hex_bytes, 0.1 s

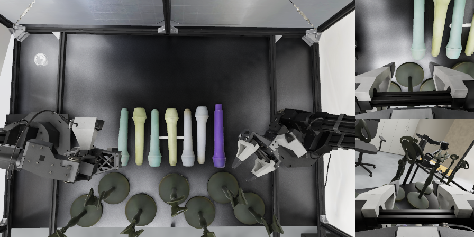R 203 729 -100, -65 -5 -76, -68 -40 61, 64. L -221 761 -52, 4 100 7, 100 -4 -1, 65. Camera 927, 1 100 8, 100 -1 0

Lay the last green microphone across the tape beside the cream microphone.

800800800800800800000800800800800800800000
